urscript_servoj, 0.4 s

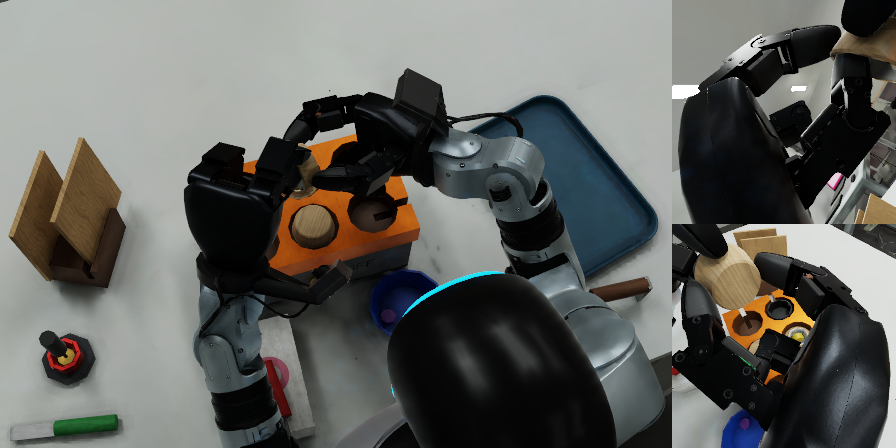R joints -41 -19 -3 -19 57 75 -13, 312 7 248, -18 98 4, 97 18 -15, 42, tips 11 61 133, 10 108 133, -36 41 63. L joints -21 1 1 -17 58 -23 14, 313 16 266, 68 -71 -19, -8 18 -98, 2, tips 7 -84 125, 7 -89 125, -41 -45 60. Camera -69 135 950, 40 -17 -90, -39 -92 0
servoj([-0.7217, -0.3382, -0.0532, -0.3365, 0.9968, 1.3019, -0.2201]) # right
rq_move(144) # right
set_thumb([0.011, 0.061, 0.133]) # right
set_index([0.010, 0.108, 0.133]) # right
set_middle([-0.036, 0.041, 0.063]) # right
servoj([-0.3679, 0.0208, 0.0107, -0.3024, 1.0067, -0.4067, 0.2429]) # left
rq_move(248) # left
set_thumb([0.007, -0.084, 0.125]) # left
set_index([0.007, -0.089, 0.125]) # left
set_middle([-0.041, -0.045, 0.060]) # left

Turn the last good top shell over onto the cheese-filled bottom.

servoj([-0.7209, -0.3349, -0.0520, -0.3379, 0.9929, 1.3032, -0.2141]) # right
rq_move(177) # right
servoj([-0.3684, 0.0217, 0.0103, -0.3032, 1.0060, -0.4041, 0.2421]) # left
rq_move(211) # left
set_thumb([0.006, -0.081, 0.126]) # left
set_index([0.007, -0.091, 0.126]) # left
